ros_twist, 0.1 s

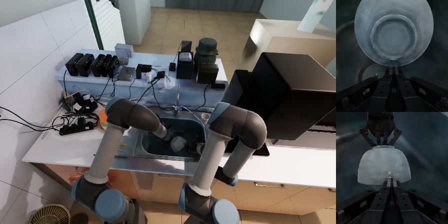R 471 -117 -47, 52 52 -68, 78 -61 13, 1. L 540 7 -131, -32 -56 -76, -87 50 0, 1. Camera -122 6 973, 67 3 -74, 8 -100 2

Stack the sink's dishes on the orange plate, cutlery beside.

right_twist: {linear: {x: 0.005, y: 0.017, z: 0.013}, angular: {x: 0.10, y: -0.09, z: -0.02}}
right_gripper: {position: 0.000}
left_twist: {linear: {x: -0.007, y: -0.012, z: -0.021}, angular: {x: -0.02, y: 0.02, z: -0.03}}
left_gripper: {position: 0.000}
